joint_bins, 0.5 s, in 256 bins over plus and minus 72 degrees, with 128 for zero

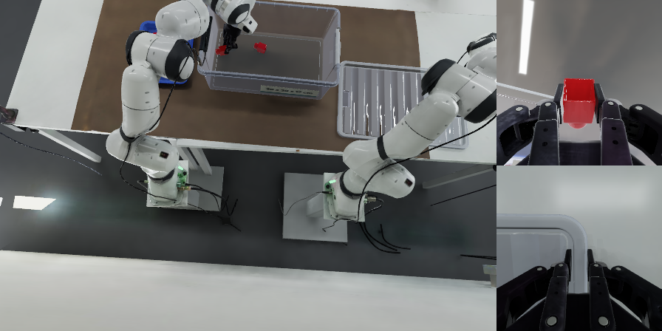R joints -34 35 -17 -94 29 137 -64, 521 -929 20, 26 -1 -97, -2 -100 0, 21. L joints -18 36 -15 -85 22 104 32, 599 193 25, -15 31 -94, -93 -38 2, 32. Camera -277 30 1180, 26 1 -97, 8 -100 1

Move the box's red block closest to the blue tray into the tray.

128 128 128 128 128 128 128 1 126 120 126 145 126 104 135 1
